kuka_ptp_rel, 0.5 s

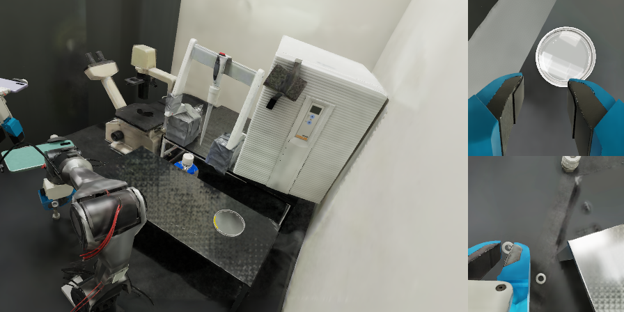R joints 68 72 -48 -1 34 136, 150 49 77, 21 46 -86, 91 -41 0, 16. L joints 22 67 -64 3 69 132, 250 382 97, 27 13 -95, 39 -92 -1, 44. Camera -242 -525 782, 82 19 -54, 38 -88 27

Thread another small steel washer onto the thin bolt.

R: PTP_REL {A1 -0.04, A2 1.03, A3 -0.06, A4 0.01, A5 -0.98, A6 -0.02}
R: GRIP(2.0)
L: GRIP(43.9)
